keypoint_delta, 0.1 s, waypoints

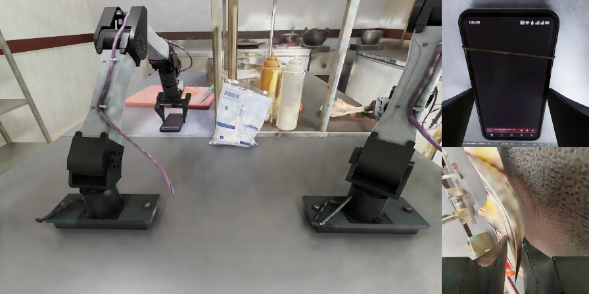R 538 297 747, 22 51 83, -14 86 -49, 14. L -195 338 815, 0 96 29, 100 1 -3, 81. Camera 339, -1 50 86, 100 2 0

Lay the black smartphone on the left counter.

R501502501500514490504489504 L499499502459498502542499500
